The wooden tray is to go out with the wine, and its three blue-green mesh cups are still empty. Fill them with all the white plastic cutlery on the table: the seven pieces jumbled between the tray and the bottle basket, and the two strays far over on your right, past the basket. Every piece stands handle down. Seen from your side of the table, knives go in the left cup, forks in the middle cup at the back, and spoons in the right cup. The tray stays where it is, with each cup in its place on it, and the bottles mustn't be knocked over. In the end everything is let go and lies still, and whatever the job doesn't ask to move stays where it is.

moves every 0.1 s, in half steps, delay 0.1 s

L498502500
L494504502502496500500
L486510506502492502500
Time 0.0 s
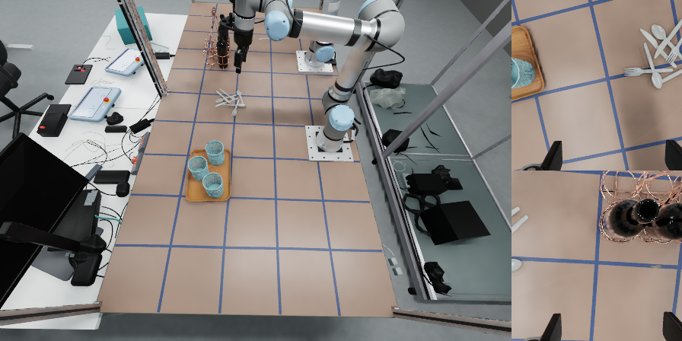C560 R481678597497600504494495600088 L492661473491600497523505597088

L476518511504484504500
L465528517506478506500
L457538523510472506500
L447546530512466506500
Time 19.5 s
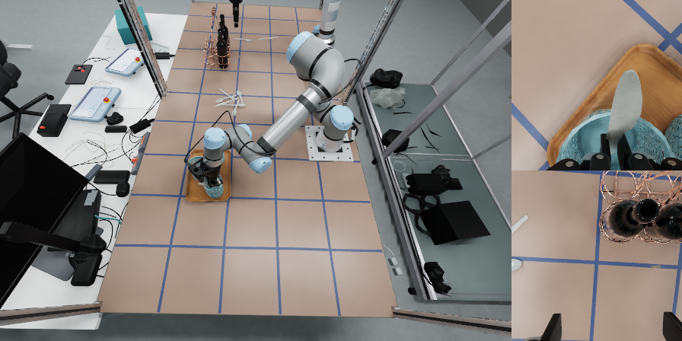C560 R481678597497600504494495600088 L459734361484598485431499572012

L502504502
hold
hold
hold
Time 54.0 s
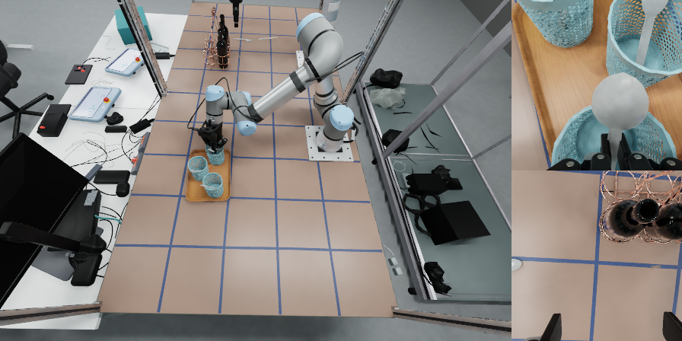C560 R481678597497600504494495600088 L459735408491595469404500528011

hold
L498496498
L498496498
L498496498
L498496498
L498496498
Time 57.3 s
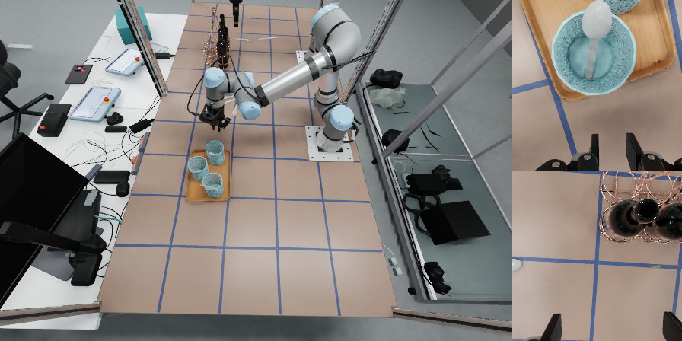C560 R481678597497600504494495600088 L462722438493599507404491527028

L522600687540498491500
L546608725547496484500
L575620776559494478500
L570602738551494480500
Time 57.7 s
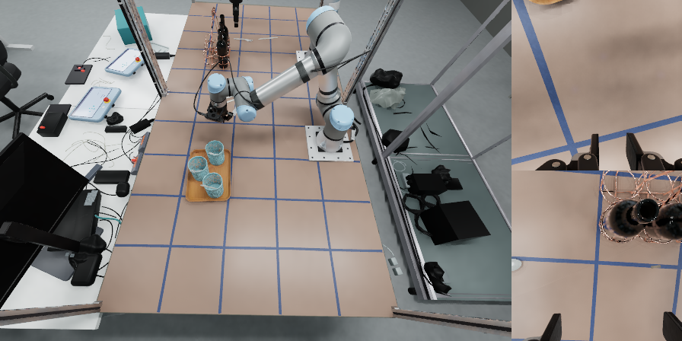C560 R481678597497600504494495600088 L466736466497596527403491523028

L558576680539496483500
L577572692541496479500
L589568695541496475500
L588562681539496477500
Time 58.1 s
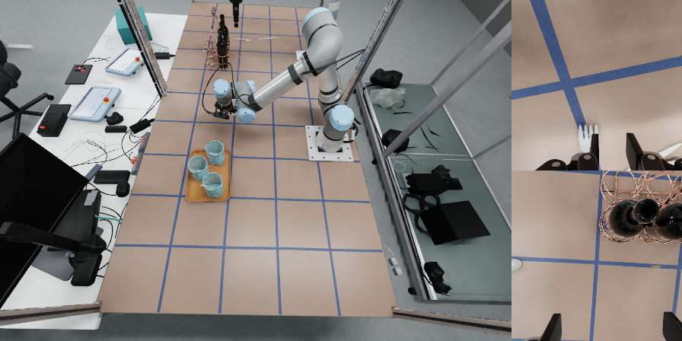C560 R481678597497600504494495600088 L474746492504589545402494520028

L571546636529496481500
L549530586518498487500
L528518547510498492500
L517512523504500496500
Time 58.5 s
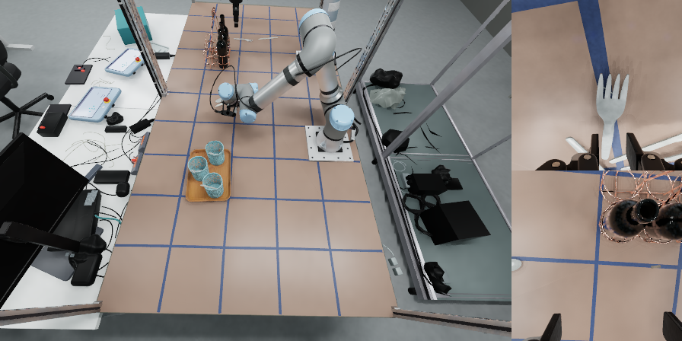C560 R481678597497600504494495600088 L482750508509583556402499518028

L510508512
L506506506
L504504504
L502504502
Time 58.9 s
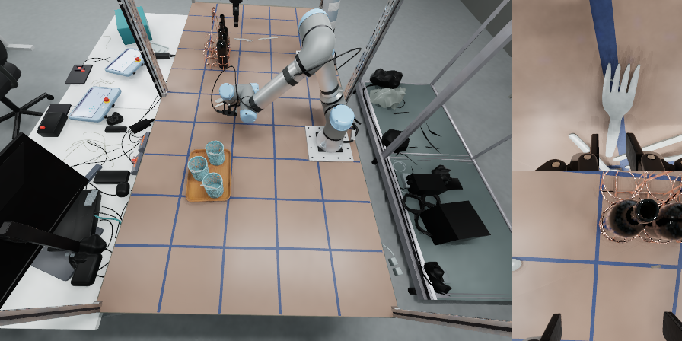C560 R481678597497600504494495600088 L483751509510582556402500518028

hold
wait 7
L496504496
L492518492500504500500
L490524490
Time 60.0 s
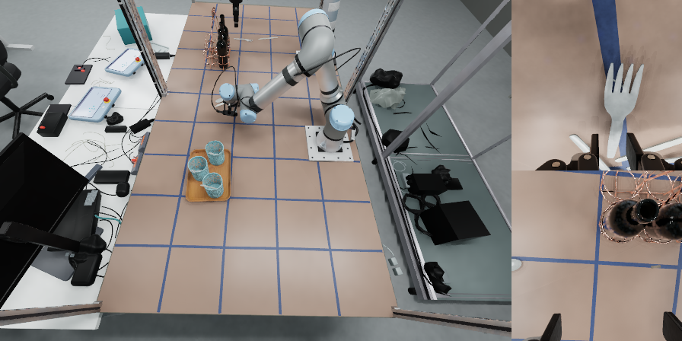C560 R481678597497600504494495600088 L483752509511582556402500519028

L492522490
L494516494
L496510496
L498506498
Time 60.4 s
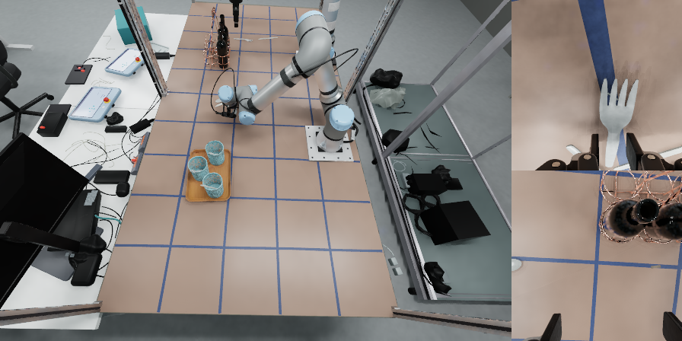C560 R481678597497600504494495600088 L482754508511582556402500520028

hold
hold
hold
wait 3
L500498500500502500473
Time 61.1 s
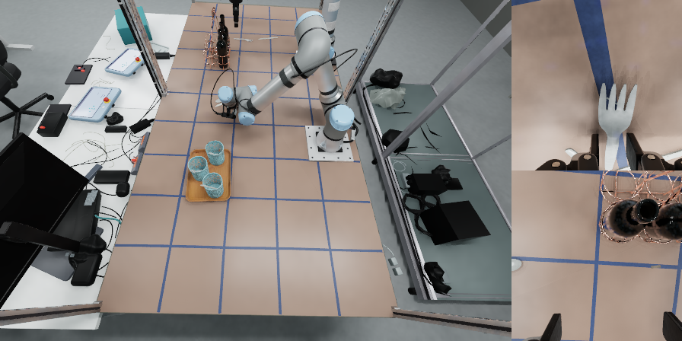C560 R481678597497600504494495600088 L482755508512582556402500520028

L500498500500500500473
L500498500500500500473
hold
L500476500500500500486
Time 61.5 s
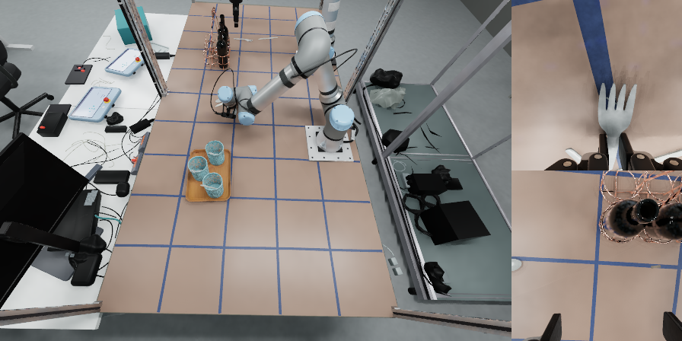C560 R481678597497600504494495600088 L482755508512582556402500520012

L500452500500500500488
L491414472492508512488
L480382445485514527488
L471360419475518539490
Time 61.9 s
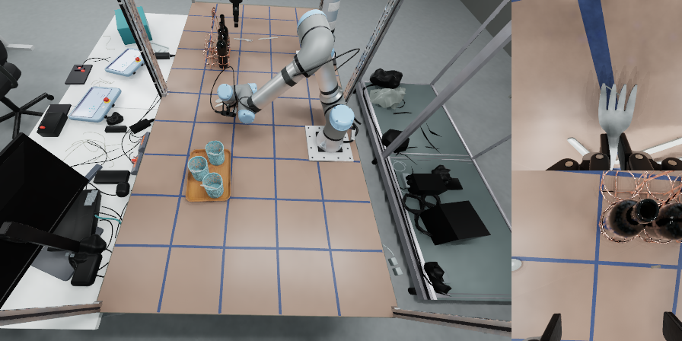C560 R481678597497600504494495600088 L481748507511583555402498522012

L465346403470522545490
L471378421473518537490
L471376417471518537490
L469370413467520537490
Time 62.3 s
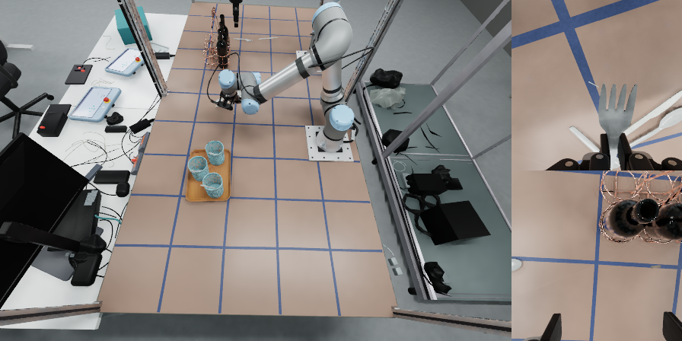C560 R481678597497600504494495600088 L477732496500590544406485531012

L465356403461520539490
L471384423469516531490
L471376417465518531490
L480410441475512523490
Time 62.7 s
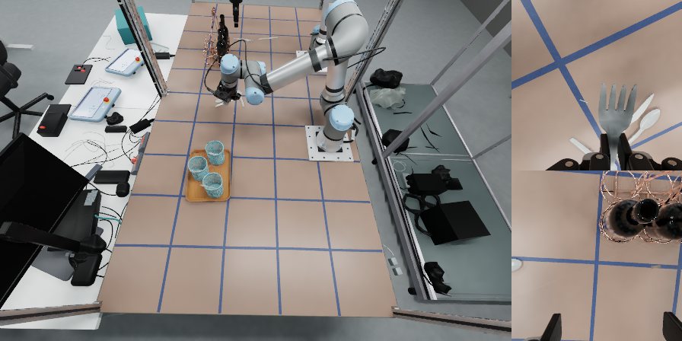C560 R481678597497600504494495600088 L474717486490594532412477541012

L487436458483510517490
L491462476490506510490
L496480488496502504490
L498490494
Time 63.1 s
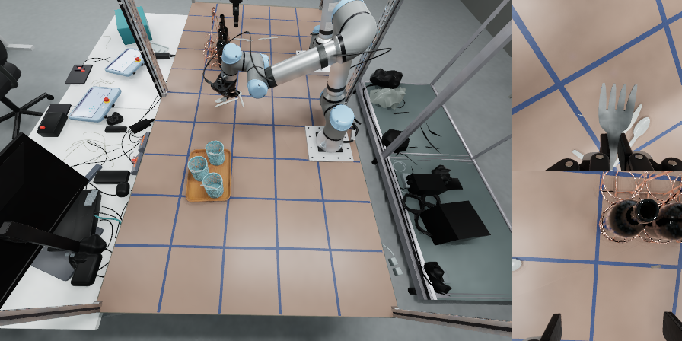C560 R481678597497600504494495600088 L472710481485595525415474546012

L498494496
hold
hold
hold
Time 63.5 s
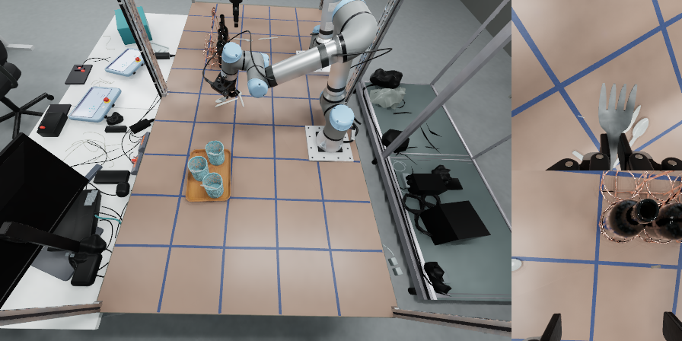C560 R481678597497600504494495600088 L472709481485596525415474546012

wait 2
L492502488496502502490
L466500451490504508490
L428498392479510517490
L390496324465514525490
L361492253449518532490
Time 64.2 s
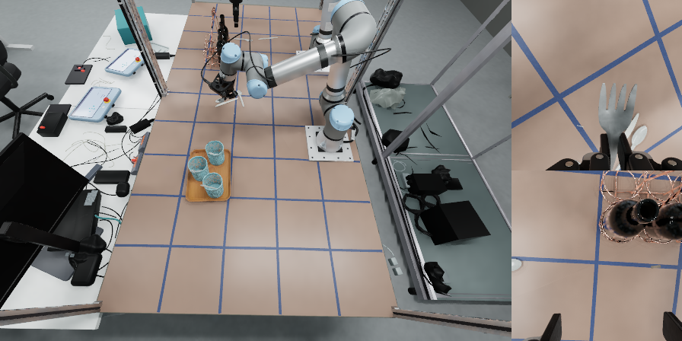C560 R481678597497600504494495600088 L466708473481596521417473549012

L387492290457516525490
L381486246447516526490
L417488309461512517490
L412482261451512516490
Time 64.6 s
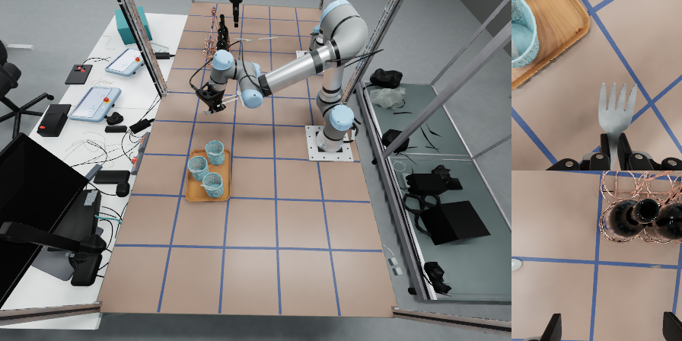C560 R481678597497600504494495600088 L451707445470595503424474560012

L414474219442512514490
L432480266452510510490
L441474240446510508490
L455472241446508504490
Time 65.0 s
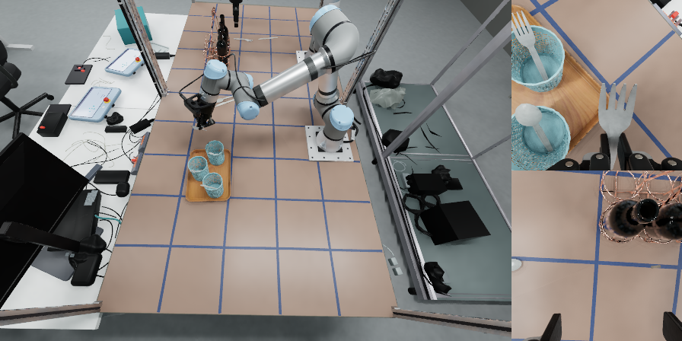C560 R481678597497600504494495600088 L442704416464592485429484568012

L469478297458506503490
L480478311462504501490
L489484354470502499490
L495488398480502499490
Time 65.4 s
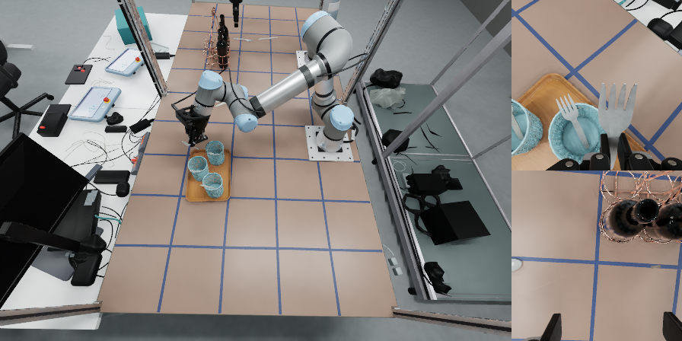C560 R481678597497600504494495600088 L438701390463588469430495572012

L498494436486502498490
L499498466492500498490
L499502484
L498502492
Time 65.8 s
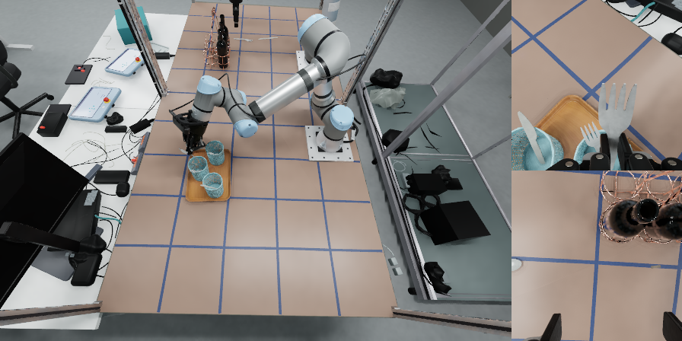C560 R481678597497600504494495600088 L438700383463586465431500572012

L498504496
hold
hold
hold
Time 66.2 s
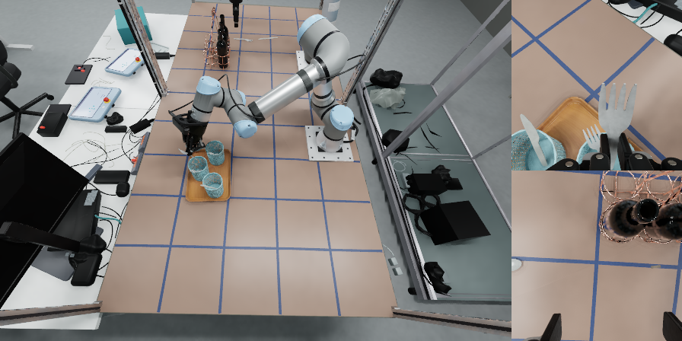C560 R481678597497600504494495600088 L438700382463586464430500572012

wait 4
L500518502
L500566504
L502628506
L510684512
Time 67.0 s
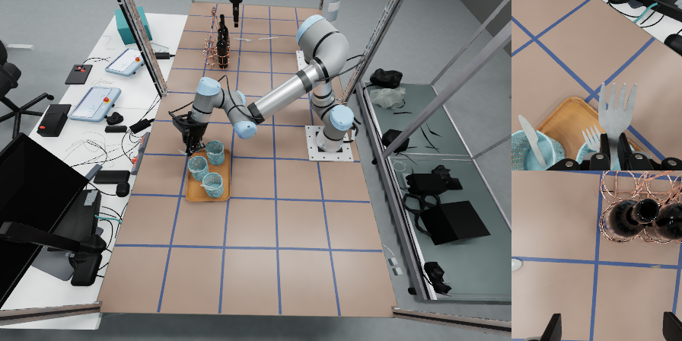C560 R481678597497600504494495600088 L437704382463586464430500572012

L517704515
L521680515
L518630511
L514580508
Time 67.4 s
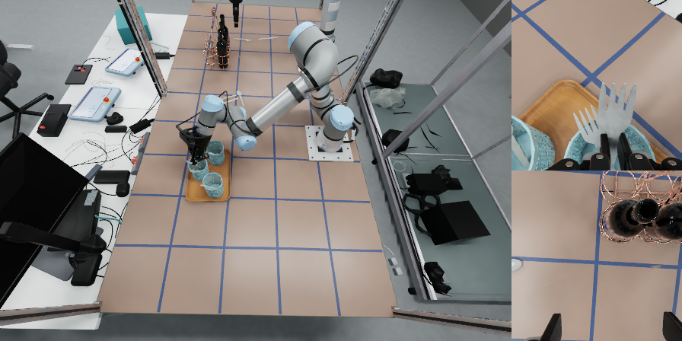C560 R481678597497600504494495600088 L439726384463586464430500572012

L510544504
L506522502
L504510502
hold
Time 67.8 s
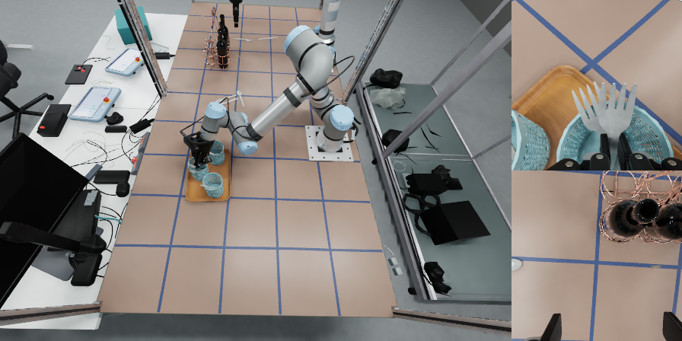C560 R481678597497600504494495600088 L440732384463586464430500572012

L500496500
L498492498
L498492498
L498492498
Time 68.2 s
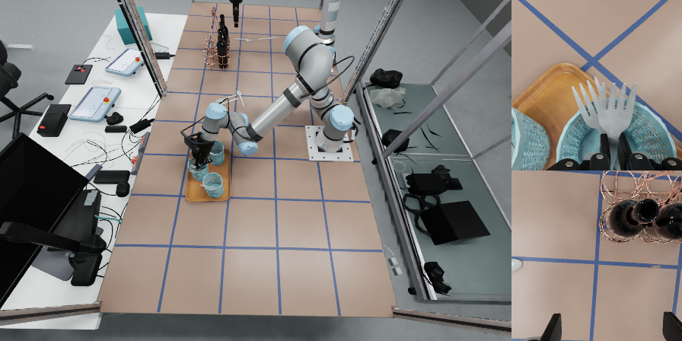C560 R481678597497600504494495600088 L440733385464586464430501572012

L496492498
L498492498
L498494498
hold
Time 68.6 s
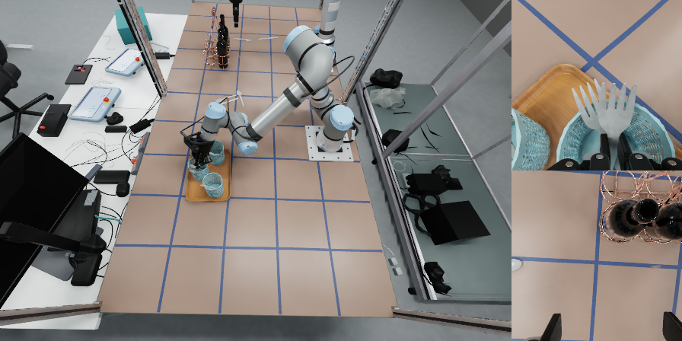C560 R481678597497600504494495600088 L440732384463586464430500572012

hold
hold
hold
L500502500500502500515
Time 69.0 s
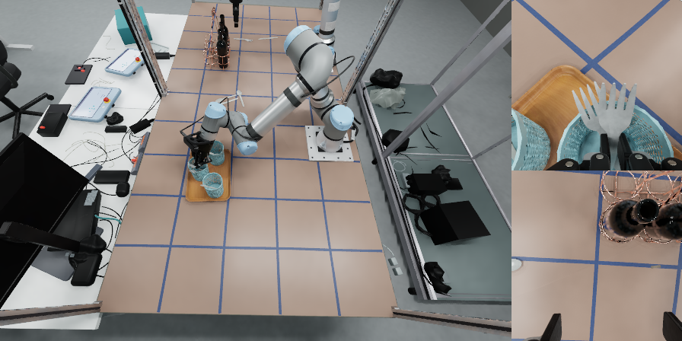C560 R481678597497600504494495600088 L440732384463586464430500572012

L500502502500502500515
L500502502500502500515
L500504502502500500515
L519462519502500500508
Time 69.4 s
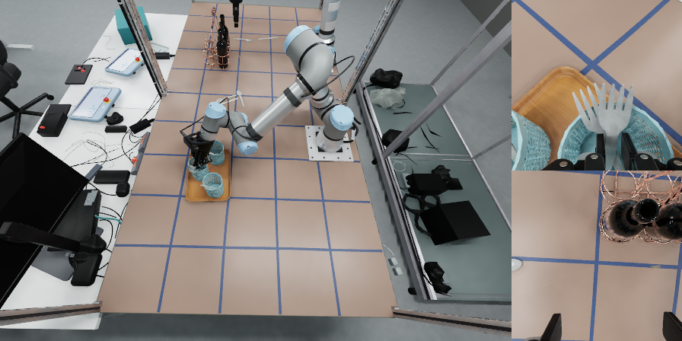C560 R481678597497600504494495600088 L440731384463586464431500572027

L537420535
L540396553512506492500
L536384569523514481500
L529386575533520473500
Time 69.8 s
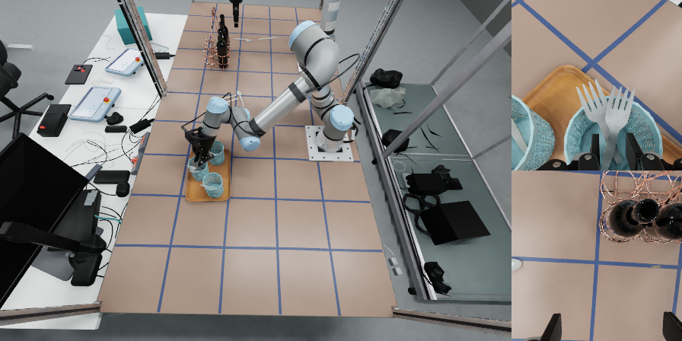C560 R481678597497600504494495600088 L444723388464587467432500573027

L521386579541524467500
L516412561533520473500
L511438542523514479500
L507462524514508488500
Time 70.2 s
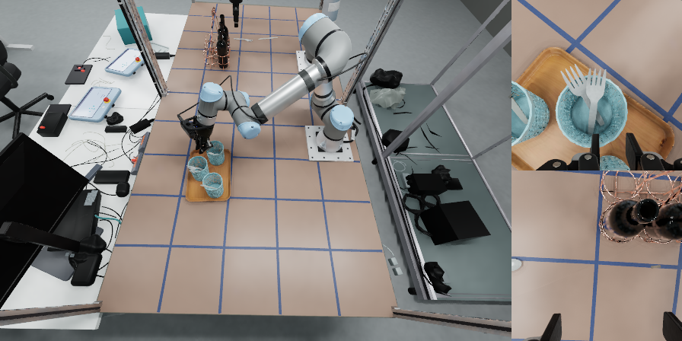C560 R481678597497600504494495600088 L446711397473595484438496579027

L504478512506504494500
L500488504
L500492502
L500494500
